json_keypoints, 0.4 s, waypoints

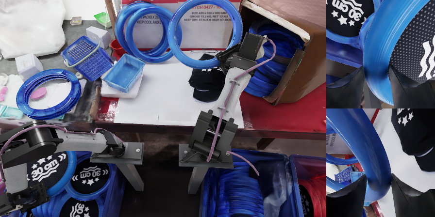R 310 -229 263, 84 7 -54, -44 -51 -74, 37. L -179 502 -71, 7 31 -95, 84 49 22, 37. Camera -313 -55 872, 53 6 -84, 5 -100 -4
{"right": {"points": [209.6, -237.7, 328.3, 322.5, -214.9, 284.3, 297.5, -243.7, 242.0]}, "left": {"points": [-187.6, 464.5, 42.6, -155.1, 515.9, -64.7, -203.2, 487.9, -77.5]}}

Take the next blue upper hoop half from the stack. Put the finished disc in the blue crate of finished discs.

{"right": {"points": [209.5, -237.7, 328.3, 314.4, -224.2, 270.6, 305.6, -234.3, 255.8]}, "left": {"points": [-177.7, 448.0, -30.4, -159.8, 482.8, -144.3, -175.4, 471.0, -148.5]}}
